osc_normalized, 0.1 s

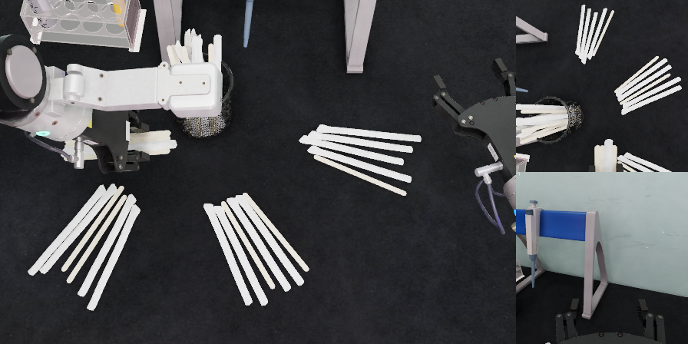R 565 -256 195, 94 33 -8, 33 -94 0, 71. L 477 124 176, 21 -33 -92, -98 -2 -21, 26. Camera 164 -1 855, 38 -1 -93, 2 -100 2

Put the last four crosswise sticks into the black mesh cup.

[0.000, 0.000, 0.000, 0.000, 0.000, 0.000, -1.00, 0.079, -0.030, 0.058, -0.086, -0.039, 0.088, 0.44]
